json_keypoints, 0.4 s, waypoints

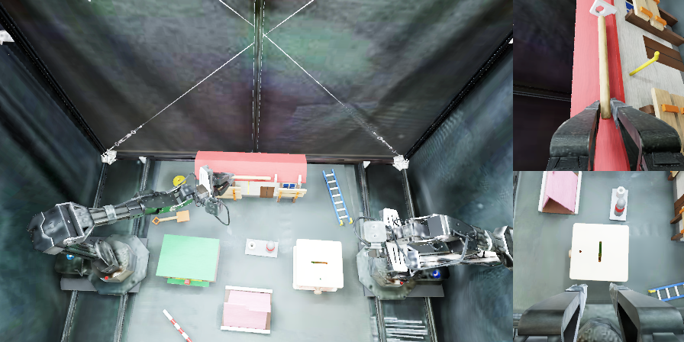R -3 -301 341, 0 46 -89, 100 1 0, 20. L 255 77 208, 49 -82 -30, -51 2 -86, 9. Camera -216 4 1238, 43 -1 -90, 2 -100 2
{"right": {"points": [-3.4, -356.3, 447.7, -23.6, -301.1, 341.1, 16.7, -300.8, 341.2]}, "left": {"points": [196.5, 174.6, 244.3, 248.1, 76.7, 195.4, 262.9, 76.3, 220.6]}}

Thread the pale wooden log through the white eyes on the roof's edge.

{"right": {"points": [-3.2, -356.3, 447.4, -23.7, -301.0, 340.9, 17.1, -300.6, 341.1]}, "left": {"points": [197.2, 170.2, 245.7, 251.2, 71.5, 202.8, 261.1, 71.4, 220.2]}}
